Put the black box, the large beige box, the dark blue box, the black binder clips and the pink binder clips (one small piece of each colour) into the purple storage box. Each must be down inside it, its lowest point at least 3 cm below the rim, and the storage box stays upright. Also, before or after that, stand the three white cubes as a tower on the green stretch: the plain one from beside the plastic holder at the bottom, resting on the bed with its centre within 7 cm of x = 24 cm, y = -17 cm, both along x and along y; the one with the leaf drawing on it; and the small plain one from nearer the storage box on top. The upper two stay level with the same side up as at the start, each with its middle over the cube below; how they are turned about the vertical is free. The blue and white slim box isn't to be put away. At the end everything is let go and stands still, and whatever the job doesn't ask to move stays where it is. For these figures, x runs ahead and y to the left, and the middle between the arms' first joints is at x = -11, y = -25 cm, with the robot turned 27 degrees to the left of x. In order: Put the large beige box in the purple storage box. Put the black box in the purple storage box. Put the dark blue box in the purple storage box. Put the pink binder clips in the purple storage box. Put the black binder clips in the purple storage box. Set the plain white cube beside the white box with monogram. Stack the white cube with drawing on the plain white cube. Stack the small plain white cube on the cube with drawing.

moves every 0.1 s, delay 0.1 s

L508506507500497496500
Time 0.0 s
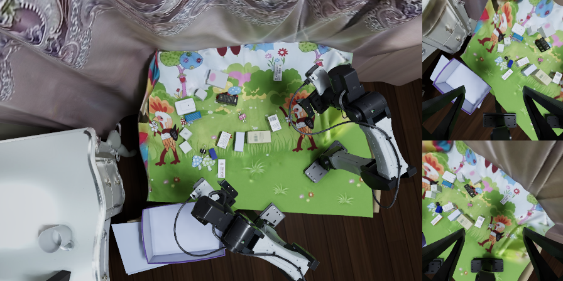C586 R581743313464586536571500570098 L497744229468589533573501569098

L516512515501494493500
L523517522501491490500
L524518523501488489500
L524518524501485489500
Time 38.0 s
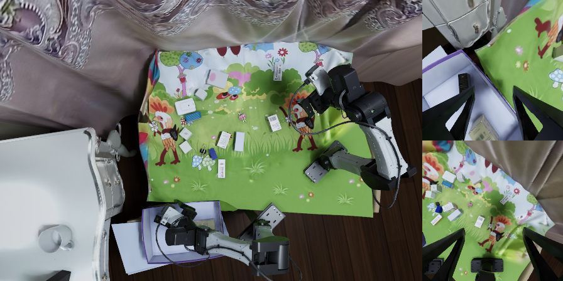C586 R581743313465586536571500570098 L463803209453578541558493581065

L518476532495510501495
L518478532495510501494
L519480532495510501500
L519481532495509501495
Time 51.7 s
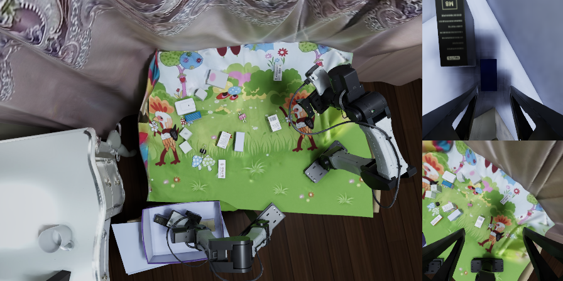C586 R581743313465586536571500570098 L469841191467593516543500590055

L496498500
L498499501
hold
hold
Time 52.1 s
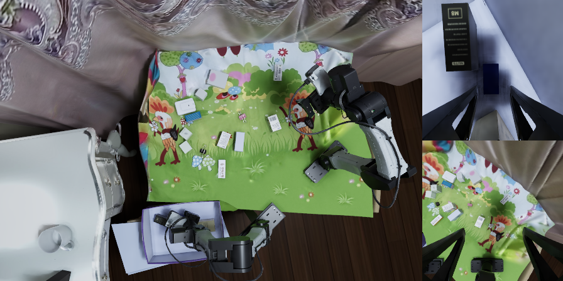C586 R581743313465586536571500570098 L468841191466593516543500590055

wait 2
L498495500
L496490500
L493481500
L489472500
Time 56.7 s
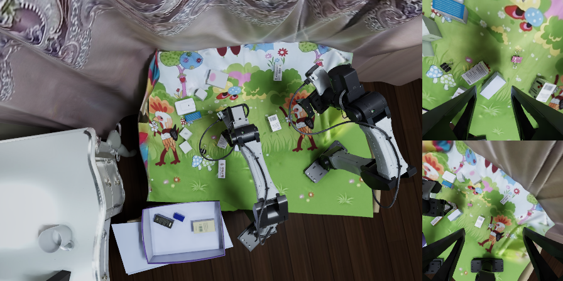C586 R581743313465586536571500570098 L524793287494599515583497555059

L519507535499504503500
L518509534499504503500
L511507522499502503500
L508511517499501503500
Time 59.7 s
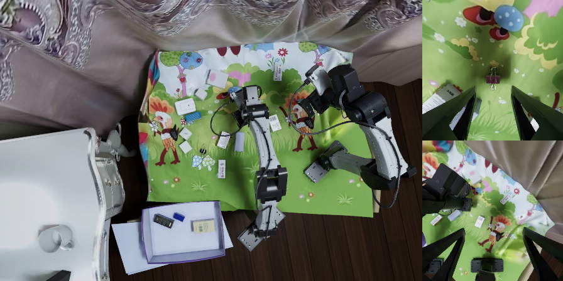C586 R581743313465586536571500570098 L534810304492599513588501548059

L500517497499502499500
L500513498
L500511499
L499509499
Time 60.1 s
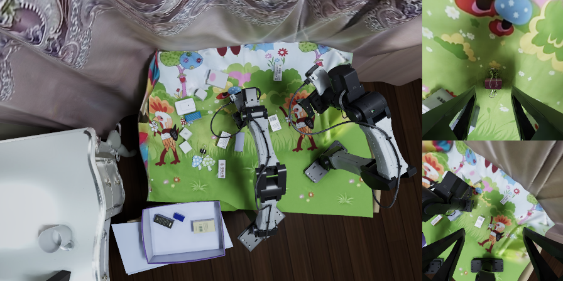C586 R581743313465586536571500570098 L534815304492599513588501548059

L499509499
L500509499
L499509499
L499507499
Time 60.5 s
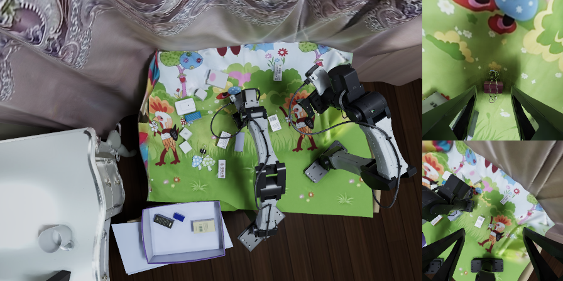C586 R581743313465586536571500570098 L534818304492599513588501548059

L499504499
hold
hold
hold
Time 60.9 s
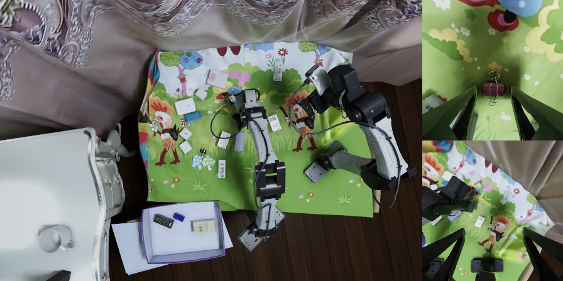C586 R581743313465586536571500570098 L534820304492599512588501548059

L500500500500502499492
L501500500500501499492
L501500500500501499484
L501500500500500500484
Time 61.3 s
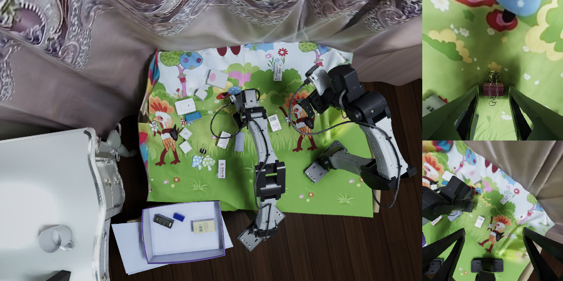C586 R581743313465586536571500570098 L534820304492599512589501546049

L501500500500500500484
L500500500500500500484
L500500500500500500484
L500499500500500500484
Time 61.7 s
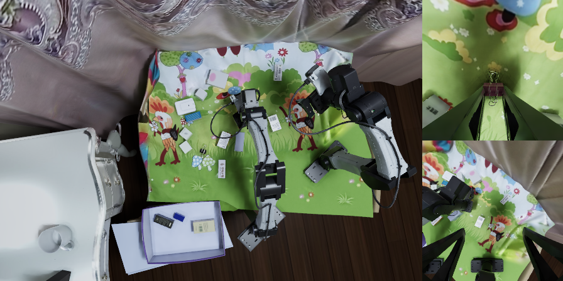C586 R581743313465586536571500570098 L534820304492599512589501546031

L500500500500500500492
L500500500500500500492
L500492500500500500492
L500485500
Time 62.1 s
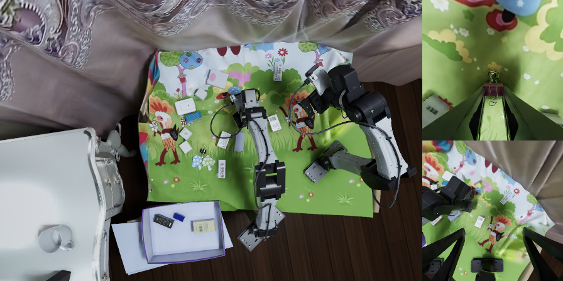C586 R581743313465586536571500570098 L534820304492599512589501546031

L500473501
L499460504
L498452511505500500490
L498448514507500501490
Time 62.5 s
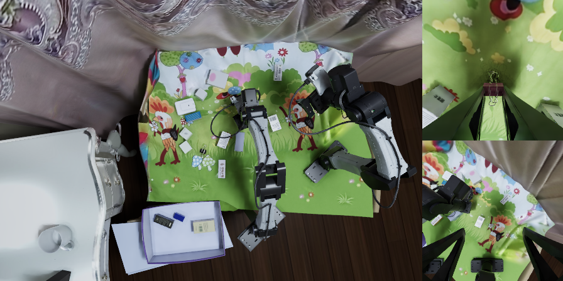C586 R581743313465586536571500570098 L534816301493600506589504546031

L498458513508500501490
L498467511508500501490
L499473508506500501490
L499473508506500501490
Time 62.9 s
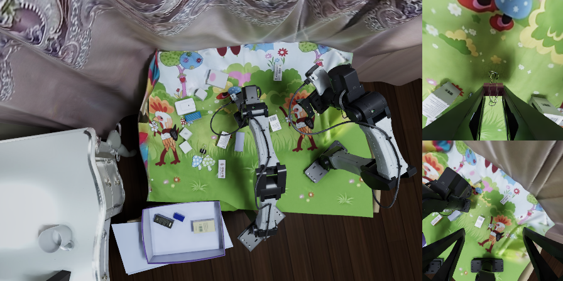C586 R581743313465586536571500570098 L534812302493600507589503546031

L499473509507500501490
L498473509507500501490
L499476507506500501490
L499481506505500500490
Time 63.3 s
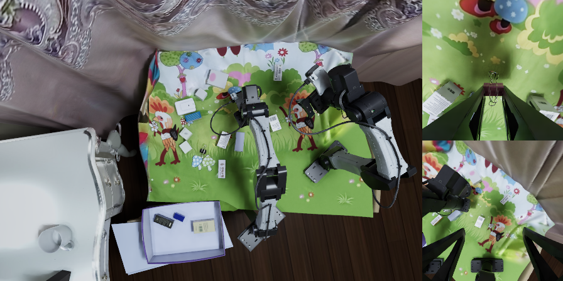C586 R581743313465586536571500570098 L534809303493599509589502546031

L500490503
hold
L501503498
L500503499
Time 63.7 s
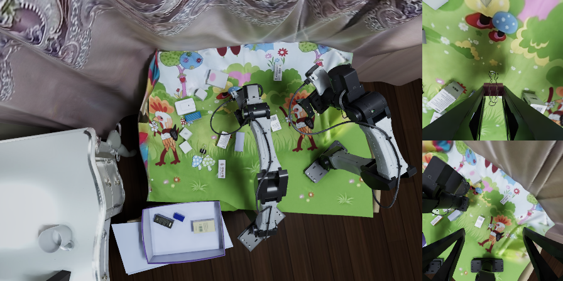C586 R581743313465586536571500570098 L534804304493599513589501546031

L500503499
L500502499
L500502499
L500502499
L500502499
L500502499
L500502499
L496493493499498500505
L493484486499496500500
L486480477501493501500
L480477470502490501500
L477484463502488501500
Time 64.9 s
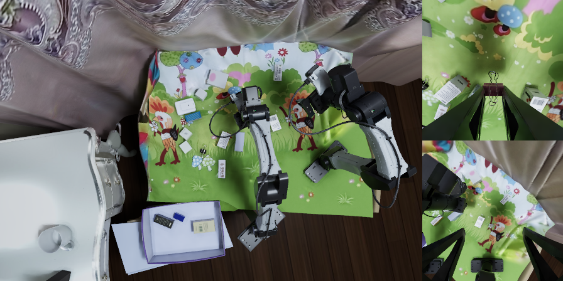C586 R581743313465586536571500570098 L533801299493599511588501547031

L476492461501487501500
L477499459499487500500
L478501459499487500500
L477502460500487501500
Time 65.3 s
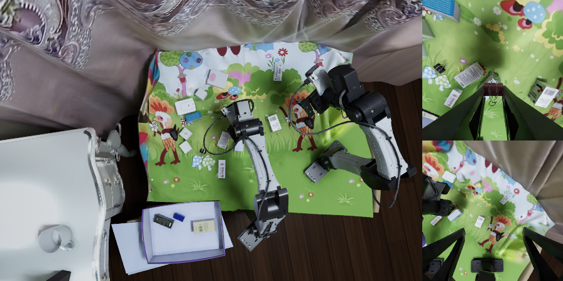C586 R581743313465586536571500570098 L526797287492599511582501557031

L478502460500487501500
L478502460500487501500
L478504460500487501500
L478505459500487501500
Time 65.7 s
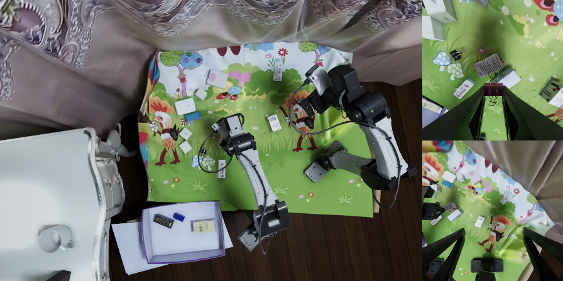C586 R581743313465586536571500570098 L519796274491599510574500567031

L478506459499488501500
L478506459499488500500
L478507459499488500500
L479508459499488500500
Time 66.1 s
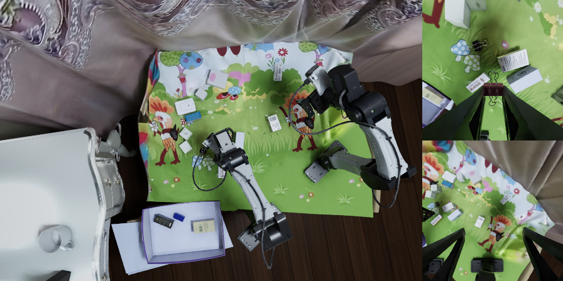C586 R581743313465586536571500570098 L511796261489599509565500576031

L481508460499489501500
L481509460499490501500
L481509460499491500500
L481509459499491500500
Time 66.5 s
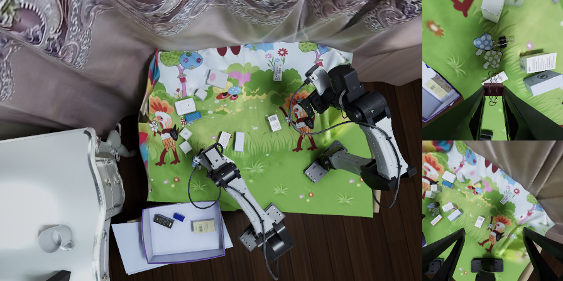C586 R581743313465586536571500570098 L504797248488599508554500584031

L481510460499491500500
L482510460499491500500
L483511460499491499500
L484511460499492499500
